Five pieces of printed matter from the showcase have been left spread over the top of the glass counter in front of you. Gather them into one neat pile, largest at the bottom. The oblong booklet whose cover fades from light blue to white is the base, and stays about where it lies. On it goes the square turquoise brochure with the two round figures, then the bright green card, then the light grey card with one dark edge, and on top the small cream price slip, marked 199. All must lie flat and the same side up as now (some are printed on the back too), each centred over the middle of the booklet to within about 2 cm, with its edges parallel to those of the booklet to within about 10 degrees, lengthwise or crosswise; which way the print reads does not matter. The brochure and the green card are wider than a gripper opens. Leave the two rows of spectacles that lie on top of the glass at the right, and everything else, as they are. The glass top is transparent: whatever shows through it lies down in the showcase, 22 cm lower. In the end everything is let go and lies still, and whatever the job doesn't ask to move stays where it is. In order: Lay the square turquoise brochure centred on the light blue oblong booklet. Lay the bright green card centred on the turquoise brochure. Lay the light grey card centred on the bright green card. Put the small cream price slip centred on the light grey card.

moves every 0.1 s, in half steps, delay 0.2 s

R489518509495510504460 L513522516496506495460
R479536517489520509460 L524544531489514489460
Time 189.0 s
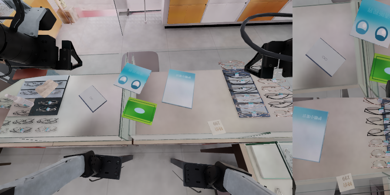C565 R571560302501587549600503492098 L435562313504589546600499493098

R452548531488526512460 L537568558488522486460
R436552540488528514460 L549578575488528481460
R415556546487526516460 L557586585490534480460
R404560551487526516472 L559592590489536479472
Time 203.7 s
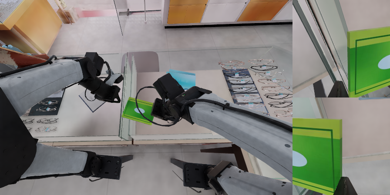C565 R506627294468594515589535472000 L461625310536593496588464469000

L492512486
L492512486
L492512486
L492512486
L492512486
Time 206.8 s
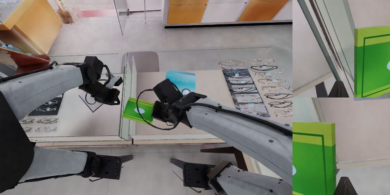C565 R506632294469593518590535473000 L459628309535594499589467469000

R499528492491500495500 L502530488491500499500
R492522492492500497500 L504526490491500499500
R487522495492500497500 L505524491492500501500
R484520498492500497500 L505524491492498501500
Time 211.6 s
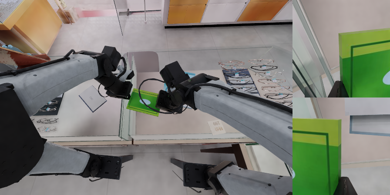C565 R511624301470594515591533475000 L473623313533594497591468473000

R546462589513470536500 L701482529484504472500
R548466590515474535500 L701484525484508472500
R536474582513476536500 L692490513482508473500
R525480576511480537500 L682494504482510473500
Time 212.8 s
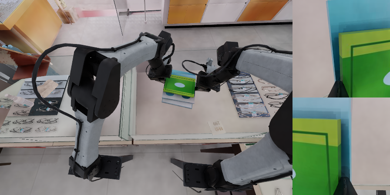C565 R554628326469594514591533475000 L516628337533594498591468474000

R433500506503490538500 L584512430477516477500
R433498506502490536500 L584508430477516477500
R433496506502490536500 L584508430477516477500
R433496506502490536500 L584508430477516477500
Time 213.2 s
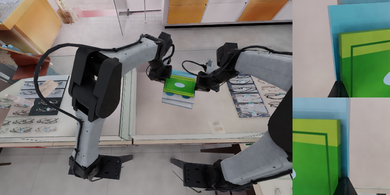C565 R555630327469594515591534475000 L517630338533594499591468473000

R433496506502490536500 L584508430477516477500
R433496506502490536500 L584508430477516477500
R433496506502490536500 L584508430477516477500
R433496506502490536500 L584508430477516477500
R451502503500492530500 L567504453481512480500
R468506500499494524500 L551502472485508485500
R487502501501496517500 L531496487491506489500
R505496502499498509500 L511492500495502493500
R512478508506498508500 L506470504499502492500
R516460517511496506500 L502450510502502490500
R529448518514496503500 L495440515505500491500
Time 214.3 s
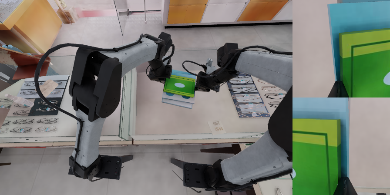C565 R555630326468594514591534476000 L517630338533594498591468474000

R538438519515494500500 L485434521506496493500
R541428500513486490500 L461436510508484503500
R542426480510478483500 L443442498509472511500
R543440437505468476540 L414448486509462516540
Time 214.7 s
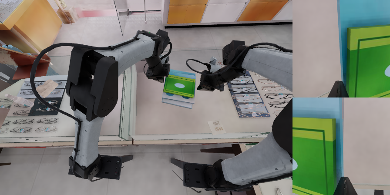C565 R558626325468594514591535477000 L513627338533594497591467475000

R548458406501464471540 L394458486510454520540
R552476374496460469540 L375466487513448521540
R553492357490458470540 L365470483516446522540
R553504357488458470531 L362474480516446522540
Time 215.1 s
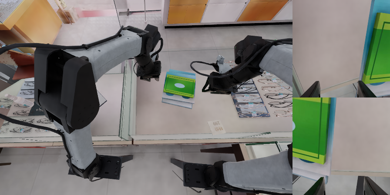C565 R562616314476597511596525490043 L500619335526596505596474489044

R551510357488458472511 L361476478514448522529
R542528376490466476500 L363484477514448522514
R534540395492474480500 L363488477514448522505
R520554433489482485500 L362492475514448522500
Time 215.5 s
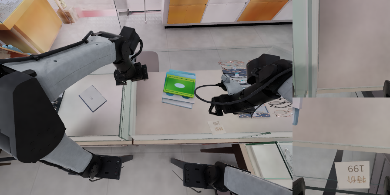C565 R569616290490599502599510507079 L477616330513598517598484513095

R510560466492488490500 L359492474514448522500
R505550487493494494500 L360496472512450523500
R501538493495498498500 L362500471512450523500
R500524496 L364506470511450521500
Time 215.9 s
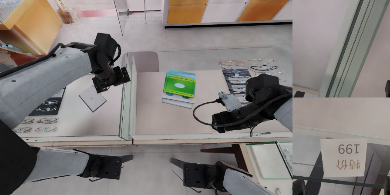C565 R571624280498600500599502515079 L455615325498597525592492537097

R498518494 L363512468509450522500
R497512493494498502500 L382520471508456518500
R498512494494498502500 L400530474507462517500
R498512494494498502500 L438544482502474510500
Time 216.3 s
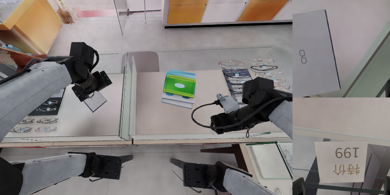C565 R572627280499600500599500515079 L433617320482594528580498560097

R498510494495498504500 L467554488499484507500
R497510493495498504500 L487544495497492503500
R495512493495498504500 L493538494496496502500
R497510493494498502500 L494524496
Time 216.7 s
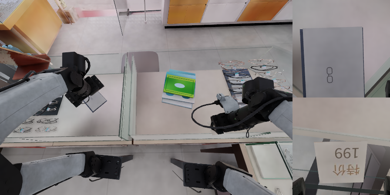C565 R572627280500600501599500515079 L423623319474592530573498569097

R498510494494500502500 L495516498
R498510494 L497514497494496502500
R496510495 L497514497494496502500
R496510495 L497512497496496502500
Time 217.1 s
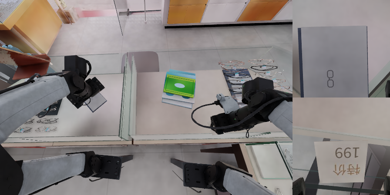C565 R572627280500600500599500515079 L423625319474592530572498569097

R496510495 L497512497
R498510494 L497510497
R498510494 L497510497494496502500
R498508496 L497510497
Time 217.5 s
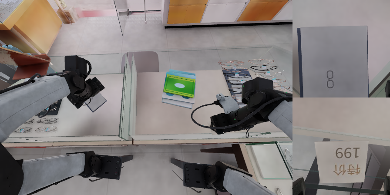C565 R572627280500600500599500515079 L423625319474592530572498569097

R498506496 L497510497
R498506496 L497510497
R498506496 L497510497
R498506496 L497506499
R498506496
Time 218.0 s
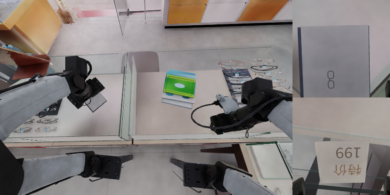C565 R572627280499600500599501515079 L423626318473592529572499569097

R498506496
R499504498 L501498502
L501498502
L500498504
